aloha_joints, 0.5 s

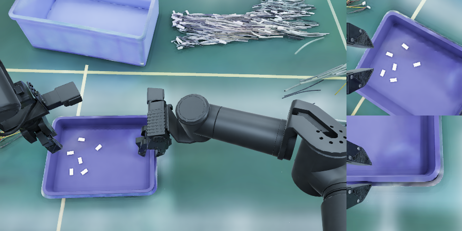R joints -71 -22 95 -83 -153 23 -65, 404 17 61, -1 12 -99, 0 -99 -12, 34. L joints -110 53 -119 -110 73 71 -19, 410 287 163, 0 0 -100, -86 -50 0, 39. Camera 160 -8 872, 42 -5 -91, -3 -100 4
[-1.925, 0.917, -2.077, -1.913, 1.266, 1.244, -0.337, 0.36, -1.243, -0.377, 1.660, -1.447, -2.674, 0.408, -1.130, 0.32]

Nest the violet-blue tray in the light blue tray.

[-1.925, 0.917, -2.077, -1.913, 1.266, 1.244, -0.337, 0.37, -1.347, -0.522, 1.578, -1.664, -2.806, 0.391, -1.278, 0.65]
